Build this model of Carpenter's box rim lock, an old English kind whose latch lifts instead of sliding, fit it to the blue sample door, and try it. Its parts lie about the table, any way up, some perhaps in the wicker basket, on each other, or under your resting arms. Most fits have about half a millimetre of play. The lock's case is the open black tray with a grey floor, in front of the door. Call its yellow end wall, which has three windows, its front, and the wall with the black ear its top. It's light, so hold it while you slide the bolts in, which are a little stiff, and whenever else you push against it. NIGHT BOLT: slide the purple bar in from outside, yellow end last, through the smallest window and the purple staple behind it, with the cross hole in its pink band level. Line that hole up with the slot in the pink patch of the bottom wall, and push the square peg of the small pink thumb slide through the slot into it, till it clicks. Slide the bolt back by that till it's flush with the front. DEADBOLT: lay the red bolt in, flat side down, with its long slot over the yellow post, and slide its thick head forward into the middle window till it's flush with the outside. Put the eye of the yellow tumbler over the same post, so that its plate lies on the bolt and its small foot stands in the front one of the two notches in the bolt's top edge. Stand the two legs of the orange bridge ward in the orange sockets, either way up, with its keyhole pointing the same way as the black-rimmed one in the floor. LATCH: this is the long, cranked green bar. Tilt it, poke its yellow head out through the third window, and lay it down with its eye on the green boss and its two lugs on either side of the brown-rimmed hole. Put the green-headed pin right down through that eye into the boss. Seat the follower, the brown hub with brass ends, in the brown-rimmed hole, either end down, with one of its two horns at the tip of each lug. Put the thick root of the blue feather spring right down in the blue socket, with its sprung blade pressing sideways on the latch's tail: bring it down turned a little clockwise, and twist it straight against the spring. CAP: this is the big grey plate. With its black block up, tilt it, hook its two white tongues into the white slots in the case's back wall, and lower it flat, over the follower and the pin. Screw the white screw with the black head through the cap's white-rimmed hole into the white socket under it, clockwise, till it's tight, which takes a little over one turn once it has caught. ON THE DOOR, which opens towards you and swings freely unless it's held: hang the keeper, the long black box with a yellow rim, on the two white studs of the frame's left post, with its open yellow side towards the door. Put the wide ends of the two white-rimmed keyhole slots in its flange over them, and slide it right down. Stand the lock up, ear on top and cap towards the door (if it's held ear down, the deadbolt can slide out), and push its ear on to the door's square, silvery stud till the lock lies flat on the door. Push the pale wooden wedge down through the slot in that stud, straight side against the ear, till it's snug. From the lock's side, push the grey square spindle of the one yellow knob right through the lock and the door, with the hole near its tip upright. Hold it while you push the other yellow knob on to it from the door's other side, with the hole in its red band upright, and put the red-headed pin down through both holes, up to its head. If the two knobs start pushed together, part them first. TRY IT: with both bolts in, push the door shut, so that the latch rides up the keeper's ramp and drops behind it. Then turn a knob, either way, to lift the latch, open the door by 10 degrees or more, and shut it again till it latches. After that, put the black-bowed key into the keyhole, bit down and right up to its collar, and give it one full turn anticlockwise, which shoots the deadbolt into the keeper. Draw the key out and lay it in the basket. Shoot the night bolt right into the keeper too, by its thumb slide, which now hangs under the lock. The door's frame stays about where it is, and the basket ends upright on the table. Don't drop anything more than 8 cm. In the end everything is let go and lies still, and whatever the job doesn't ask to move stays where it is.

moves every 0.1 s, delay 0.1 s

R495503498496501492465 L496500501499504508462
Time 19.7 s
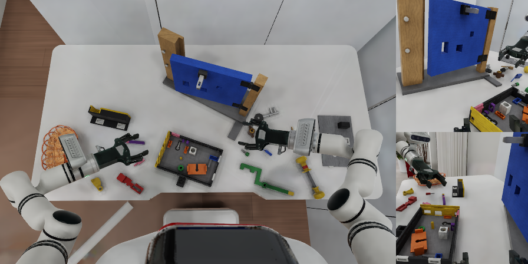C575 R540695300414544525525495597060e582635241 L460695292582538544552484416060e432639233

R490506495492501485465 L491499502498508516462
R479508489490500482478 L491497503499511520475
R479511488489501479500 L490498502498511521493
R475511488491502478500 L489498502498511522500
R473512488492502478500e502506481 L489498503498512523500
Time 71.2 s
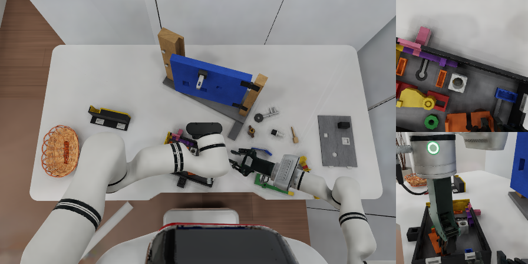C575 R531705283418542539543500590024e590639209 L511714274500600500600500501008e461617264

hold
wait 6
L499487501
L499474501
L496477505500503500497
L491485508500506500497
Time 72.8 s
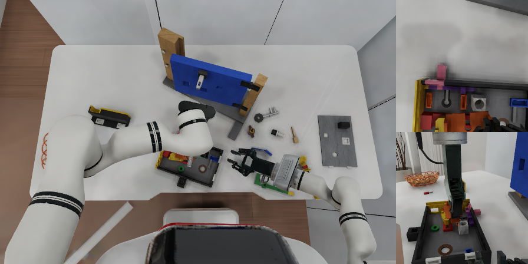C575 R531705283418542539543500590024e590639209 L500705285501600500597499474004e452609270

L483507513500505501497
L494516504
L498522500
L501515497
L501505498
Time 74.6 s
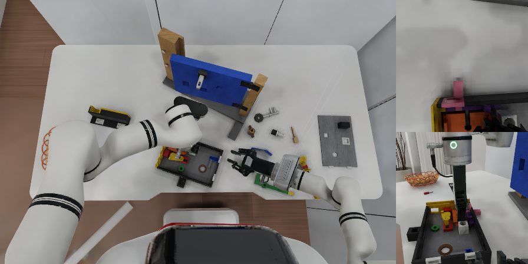C575 R531705283418542539543500590024e591638208 L494714291499600501594501466004e450612268

L500502500
L500502500
L500502500
L500502500
L500502500
L500502500
L500502500
L500502500
L500502500
L500502500
L500502500
R513499492497499491500 L500502500500500501514
R527498484494498482500 L500502500500500501507
R541499478494497475500
R547501475492497472500
R548499476493496471500 L500485500
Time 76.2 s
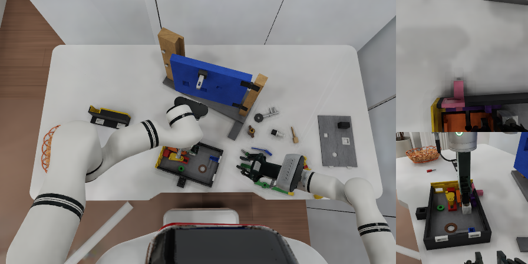C575 R540704276430565531541501591024e600632202 L494715291499600501594502466011e451612268

R548498477493495471500 L501470499
R546498476492495471500 L499478502
R545497477492495471500e512491516 L498493502
R545496477493494472500e506497522
R543496477492495473500
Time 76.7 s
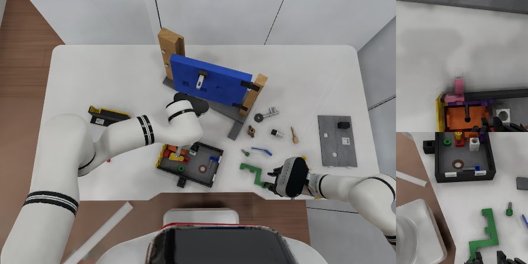C575 R563702262470595513536499593024e612623205 L494708291498600501594502466011e449609270

R537495482493496477500
R530494488495496481500
R516497494497498490500
R503499501
hold
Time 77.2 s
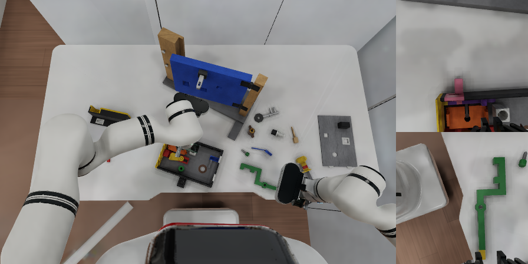C575 R577701254500600501531499595024e612623216 L494708290498600501594502466011e449609270

hold
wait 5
R488510503
R476520507
R471523508
R474521509
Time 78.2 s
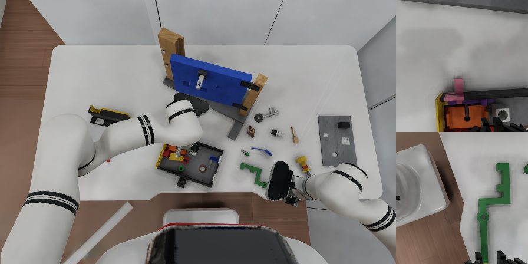C575 R571706256501600500531500595024e609627218 L494707290498600501594502466011e449609270

R484519505
R490518504
R497518501
R498518500
R500511499500501499475
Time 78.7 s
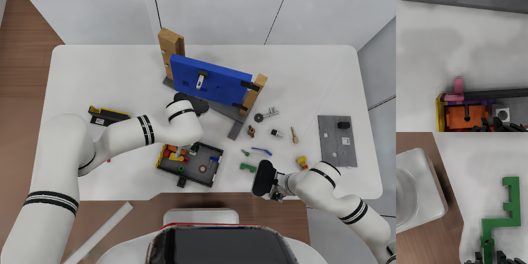C575 R566716258500600501531499595024e603632220 L494707290498600501594502466011e449609270

R499503499500501500475
R499500500500500500487
R500500499500500500489
R500500500500500500489
R500500500500500500489
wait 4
R499488500 L497491501499496491500
R498475500500500501490 L494481501498492482500
R492474505499500507490 L482476505497488479500
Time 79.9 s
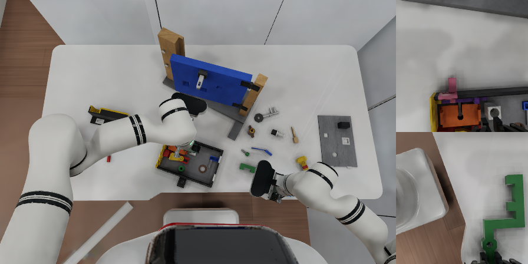C575 R565715258500600501532499595012e603632220 L496704289509600499594492468011e442609269

R488479506499500511490 L481474504496487477500
R478478509499501517490 L482474503496486476500
R470476510498501523490 L483475502495486476500
R467475512497502525490 L487475501494487476515e465515460
R467475512497502525490 L491474500493487476515e477517463
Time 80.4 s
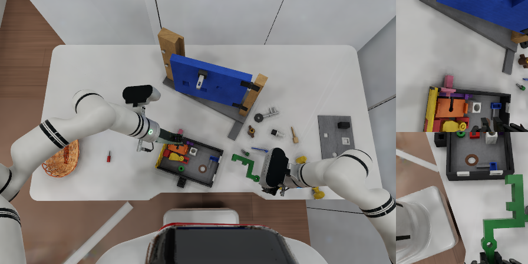C575 R553702263470595499530510595012e607628220 L490689292551586498585449489014e413611256

R465474513497502526490e496504497 L496475497490489476510
R465473512497503526490e492508499 L500474499489491475500
R462473510497502527490 L508473500489492475500
R462472512497502527490 L512473498488493475500
R463471515497502527490 L513471499488495474500
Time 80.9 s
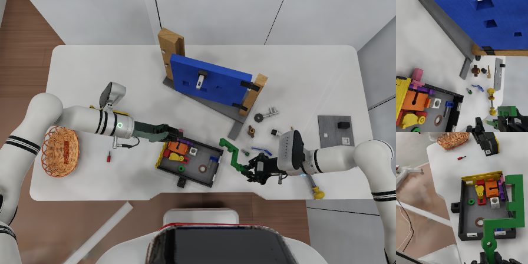C575 R536688270430571498524526594012e605630220 L491674292584555496555417513026e409618246

R462470514497502527490 L513471500488495474500
R462470513497502527490 L515470500489495475500
R461470513497501527490 L515470500489495475500
R462470513497501527490 L513475500490496478500
R462469513497501527490 L511479500492497482500
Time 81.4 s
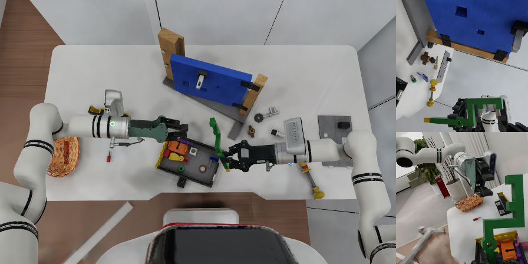C575 R519674278405530500512537592012e595635228 L497659293599512498512407536026e418625248

R467473511497501523490 L507488500496499490500
R472476509498500519490 L503497499
R484486504499500510490
R493493501500499503490
hold
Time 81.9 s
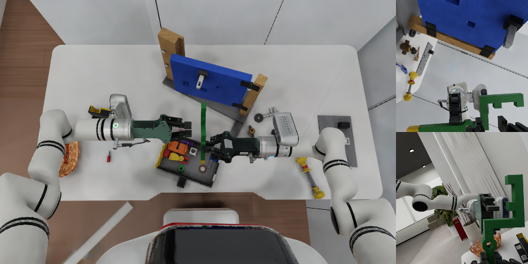C575 R507665283400501501501541591012e584636239 L499655292600500499500409541026e423626250

hold
hold
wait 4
L509500500
L519499499
L520500498e501509488
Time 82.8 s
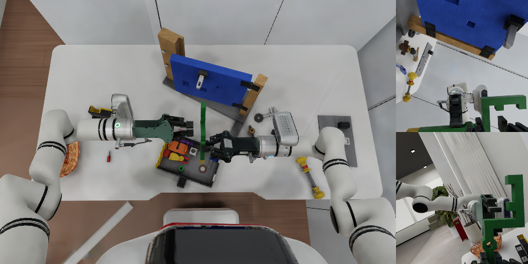C575 R506664283400500500500541591012e584636239 L502655293600500499500409541026e423627249

L516502499
L509501500500499500474
L503501499500499500474
L500502499500500501487
L500501500500500501490
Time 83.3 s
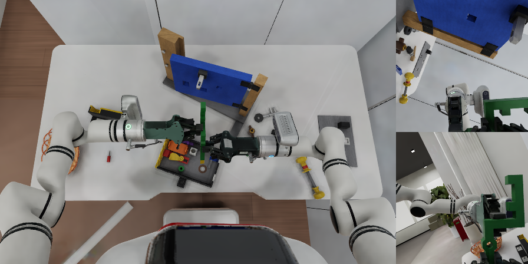C575 R506664283400500500500541591012e584636239 L507655292600499500499409541011e424629246

L500501500500500501490
L500502500500500501490
L500502500
L500501500
hold
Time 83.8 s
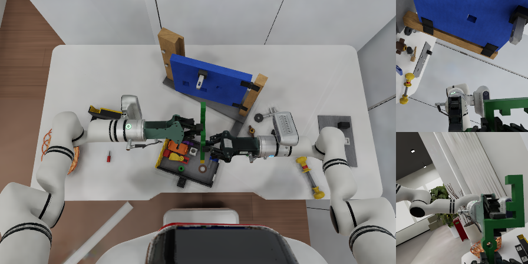C575 R506664283400500500500541591012e584636239 L507655292600500500500409541011e424629246

hold
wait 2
R500500500500500500514
R500500500500500500509
R500500499500500500506
L500498500
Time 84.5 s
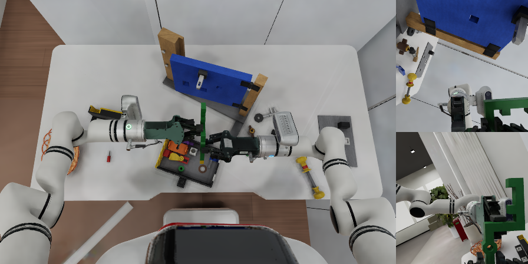C575 R506664283400500501500541591021e584636239 L507656292600501500501409541011e424629246

L500498500
L500498500
R515501500
R530501501
R530503502501502498500
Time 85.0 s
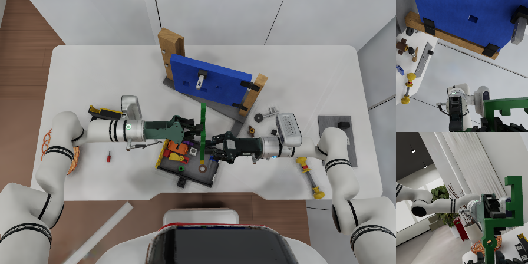C575 R510665283400500500500541591020e586635239 L507655292600501500500409541011e424630246

R522506500502502497500
R517521496504505493500
R514531494507508488500
R515545489509511484500 L500510496503504508490
R516554487511513482500 L501520492506507516490
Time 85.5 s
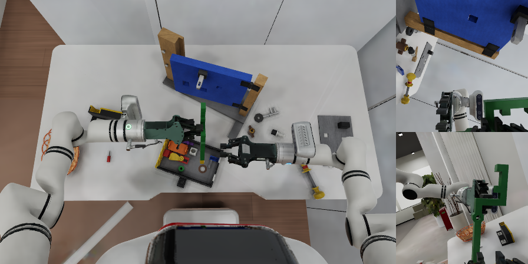C575 R520674281401513509513531594020e591636229 L507656292600502499503408540012e423629246

R516558486511514480500 L501527490509508522490
R516556486511515481500 L500530489509509524490
R514546487509513484500 L498531490509509525490
R511537489507510487500 L498530491510510525490
R505519496504505494500 L499529491511510524490
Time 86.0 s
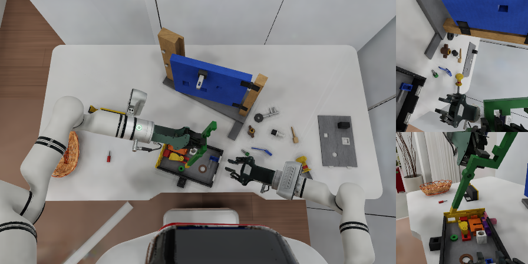C575 R529702274417542537541500591020e586640202 L508671285588545485548414520012e417623249

R500506498 L499529491511510524490
Re507497498 L499529491511510524490
Re509496498 L499528492511510524490e512489520
R503500501 L500527492511511524490e520490523
R502500501 L501527490511512524490
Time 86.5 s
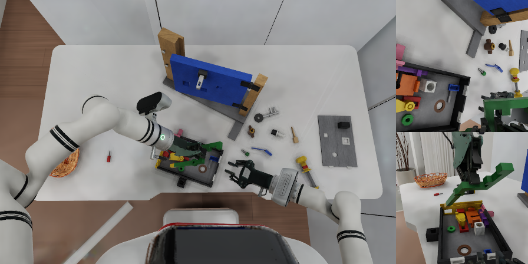C575 R528703274418542539543500590020e586639199 L507685279561578484579439499012e419616257

L502526491511512524490
L503526492511512524490
L503525492509511521490
Re510496499 L503525493508510518490
Re510496499 L499526498505506510490e527511499
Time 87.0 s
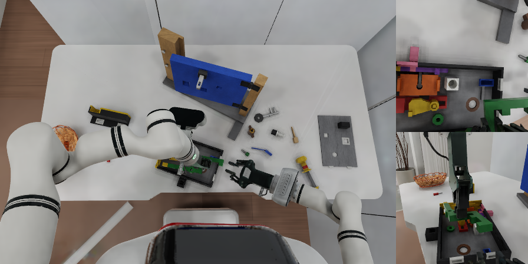C575 R528703274418542538542500591020e586639199 L507699274521597492595478476012e437612267

R503500502 L498526500502504503490e510515492
L496517501
L500505499
hold
hold
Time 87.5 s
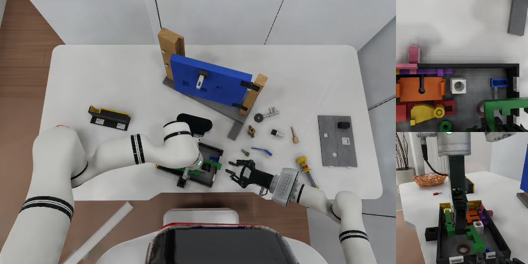C575 R528703274418542539543500590020e588638199 L506707273515599494594484471012e443615266

hold
hold
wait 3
L500501500
L499505501
L498508501
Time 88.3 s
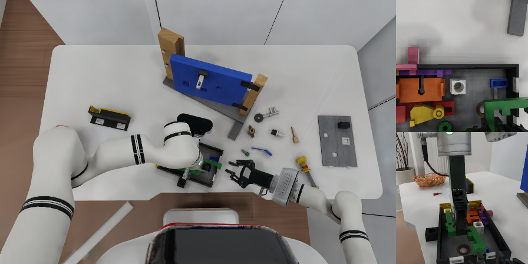C575 R528703274418542539543500590020e588638199 L506708274515599495594484471012e443616266

L495506501
L493503502
L492502503
L493501502
L495501501
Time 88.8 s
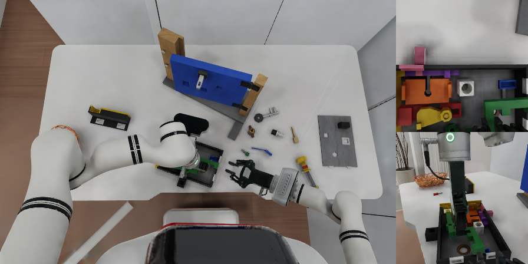C575 R528703274418542539543500590020e588638199 L503710275515599495594485471012e441616265

L495501501
L495501501
L495501501
L496500501
L498500500
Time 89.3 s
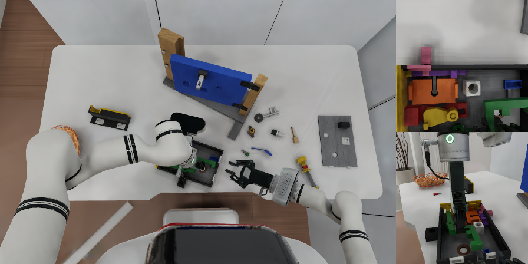C575 R528703274418542539543500590020e588638199 L501710275515599495594484471012e440616265

hold
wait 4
L498501500
L496501501500501501490
L495504502501501503490
L495506502502501505490
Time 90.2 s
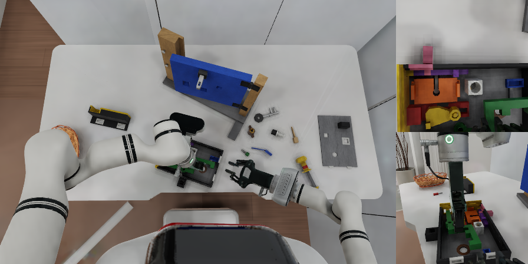C575 R528703274418542539543500590020e588638199 L500711275514599495594485470012e440616265

L496505502502501505490
L497504502502501505490
L497504502502501504490
L499504501501501503490
L498504502501501504490
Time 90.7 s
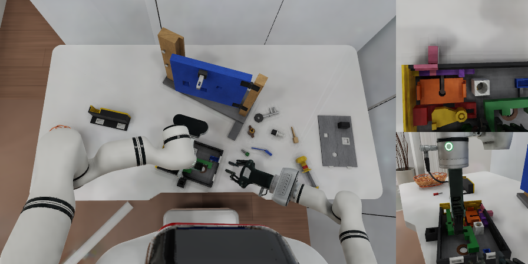C575 R528703274418542539543500590020e588638199 L498713276506600498595493469012e444616266

L499504501502501504490
L500504501502500504490
L500502501
hold
hold
